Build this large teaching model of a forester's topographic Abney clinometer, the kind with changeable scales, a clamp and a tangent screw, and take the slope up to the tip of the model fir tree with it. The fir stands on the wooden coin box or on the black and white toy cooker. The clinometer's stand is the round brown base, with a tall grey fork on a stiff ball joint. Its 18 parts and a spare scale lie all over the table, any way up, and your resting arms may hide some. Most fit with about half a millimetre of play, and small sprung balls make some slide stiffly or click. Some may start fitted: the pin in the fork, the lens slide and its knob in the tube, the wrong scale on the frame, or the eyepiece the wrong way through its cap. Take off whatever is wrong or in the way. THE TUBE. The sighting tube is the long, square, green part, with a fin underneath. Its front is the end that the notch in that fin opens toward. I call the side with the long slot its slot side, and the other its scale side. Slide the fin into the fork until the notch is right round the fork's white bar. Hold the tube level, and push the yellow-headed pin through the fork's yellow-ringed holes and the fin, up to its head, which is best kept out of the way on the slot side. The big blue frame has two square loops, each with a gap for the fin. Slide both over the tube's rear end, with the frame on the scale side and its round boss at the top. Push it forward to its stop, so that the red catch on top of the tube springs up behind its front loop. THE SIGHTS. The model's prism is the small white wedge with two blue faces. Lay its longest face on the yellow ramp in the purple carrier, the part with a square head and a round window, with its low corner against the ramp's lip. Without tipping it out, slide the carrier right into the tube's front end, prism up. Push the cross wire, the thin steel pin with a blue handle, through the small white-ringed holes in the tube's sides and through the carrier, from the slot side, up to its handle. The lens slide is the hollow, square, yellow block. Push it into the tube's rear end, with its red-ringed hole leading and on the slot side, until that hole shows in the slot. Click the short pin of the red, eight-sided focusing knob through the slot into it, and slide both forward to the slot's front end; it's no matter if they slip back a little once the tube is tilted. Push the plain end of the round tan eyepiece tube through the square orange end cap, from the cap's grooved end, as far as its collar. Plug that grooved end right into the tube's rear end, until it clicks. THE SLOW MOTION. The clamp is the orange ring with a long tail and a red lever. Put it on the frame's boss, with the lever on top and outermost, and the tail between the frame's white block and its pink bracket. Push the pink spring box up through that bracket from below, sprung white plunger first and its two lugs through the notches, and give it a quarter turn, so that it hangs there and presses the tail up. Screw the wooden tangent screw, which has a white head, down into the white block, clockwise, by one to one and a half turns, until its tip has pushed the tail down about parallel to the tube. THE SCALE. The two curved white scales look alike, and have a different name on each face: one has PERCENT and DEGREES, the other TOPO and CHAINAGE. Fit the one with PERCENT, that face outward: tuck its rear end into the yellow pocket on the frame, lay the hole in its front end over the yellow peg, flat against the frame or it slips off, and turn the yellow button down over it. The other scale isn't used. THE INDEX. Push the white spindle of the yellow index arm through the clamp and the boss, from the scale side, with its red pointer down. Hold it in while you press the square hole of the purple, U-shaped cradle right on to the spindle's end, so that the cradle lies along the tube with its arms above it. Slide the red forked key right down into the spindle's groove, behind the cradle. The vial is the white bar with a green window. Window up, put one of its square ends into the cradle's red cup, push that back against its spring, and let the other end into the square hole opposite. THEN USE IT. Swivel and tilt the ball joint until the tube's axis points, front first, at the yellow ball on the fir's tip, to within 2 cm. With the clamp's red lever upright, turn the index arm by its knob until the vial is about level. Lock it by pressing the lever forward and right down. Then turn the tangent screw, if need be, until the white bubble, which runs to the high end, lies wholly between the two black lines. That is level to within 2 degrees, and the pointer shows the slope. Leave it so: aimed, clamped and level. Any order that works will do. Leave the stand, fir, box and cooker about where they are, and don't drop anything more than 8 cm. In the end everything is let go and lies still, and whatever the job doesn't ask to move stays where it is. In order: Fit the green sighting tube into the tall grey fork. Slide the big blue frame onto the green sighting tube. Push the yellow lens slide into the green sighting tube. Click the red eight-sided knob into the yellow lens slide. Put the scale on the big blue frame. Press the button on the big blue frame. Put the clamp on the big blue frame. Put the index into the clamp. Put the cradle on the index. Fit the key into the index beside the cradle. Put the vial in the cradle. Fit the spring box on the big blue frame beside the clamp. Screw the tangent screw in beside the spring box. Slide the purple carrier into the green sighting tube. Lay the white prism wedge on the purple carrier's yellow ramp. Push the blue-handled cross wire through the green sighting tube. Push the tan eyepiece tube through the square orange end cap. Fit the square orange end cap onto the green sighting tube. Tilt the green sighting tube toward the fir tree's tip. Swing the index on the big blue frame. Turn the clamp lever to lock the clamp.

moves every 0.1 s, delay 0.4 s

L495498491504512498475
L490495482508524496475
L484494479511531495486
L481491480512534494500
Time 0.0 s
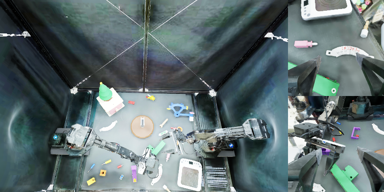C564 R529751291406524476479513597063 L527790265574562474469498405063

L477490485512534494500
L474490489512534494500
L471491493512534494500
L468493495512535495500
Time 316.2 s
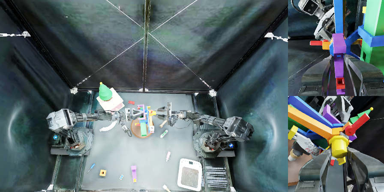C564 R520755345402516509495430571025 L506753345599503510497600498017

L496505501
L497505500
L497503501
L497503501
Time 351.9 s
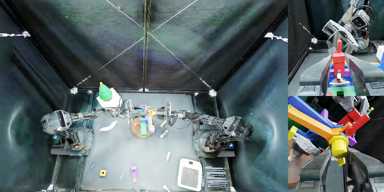C564 R520755345402516509495430571025 L509743345600503509509499400021

hold
hold
L499502499
L499505500
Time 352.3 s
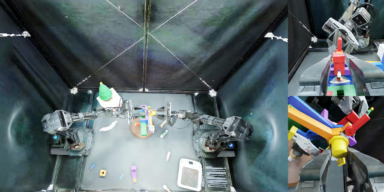C564 R520755345402516509495430571025 L509744345599504510510499400021

L500505500
L500508500
L500508500
L500506500
L500502500
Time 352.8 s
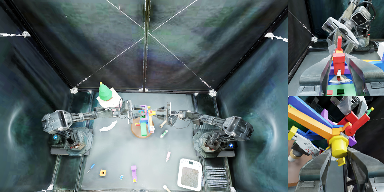C564 R520755345402516509495430571025 L509746345599504510510500400021

L500502500
L500502499
L500502500
L500502500
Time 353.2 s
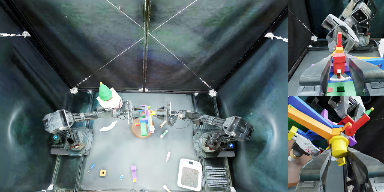C564 R520755345402516509495430571025 L509747345599504510510500400021

L500502500
hold
hold
hold
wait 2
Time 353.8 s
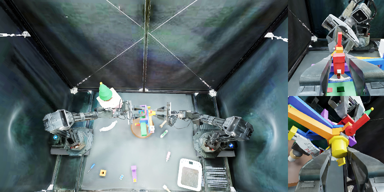C564 R520755345402516509495430571025 L509747345599504510510499400021

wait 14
R501500500500500500518 L500500500500499499518
R500499500500500500518 L500500500500500499518
R500500500500500500515 L500499501500500499514
L501491500
L501490500
L501492500
L501493500
R507499499 L493494500
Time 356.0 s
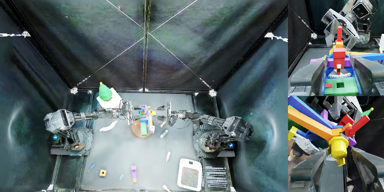C564 R520755345402516509495430571042 L509750345599506510510499400037

R514499499 L487495499501500499500
R516499498 L484498500
R513501501 L487501501
R511501500 L488502501
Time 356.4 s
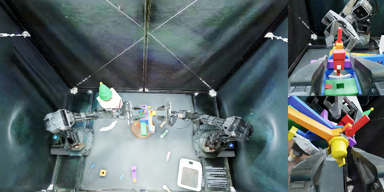C564 R520755345402516508495430571042 L509749345599504510510499400037

R510502501 L489503500
R510502501 L489502501
R510502502 L489503500500500501500
R510502501 L489503500
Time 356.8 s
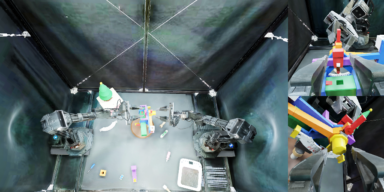C564 R525754344402516508495430571042 L505748344599503510510500400037

R510502501500501499500 L490503500
R507503501 L493502501
R504504502 L496503501
R502504502 L497503501
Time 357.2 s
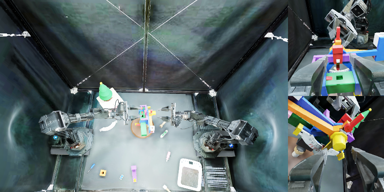C564 R527754344402515508495430571042 L501748344600503509509500400037

R502503502 L497504501
R502503502 L497502501
R502504502 L497502501
R501503502 L498503501
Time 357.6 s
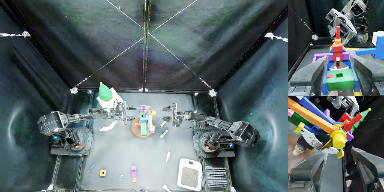C564 R529753344402516508495429571042 L500748344600504509509500400037

R501502502
R500502502
hold
hold
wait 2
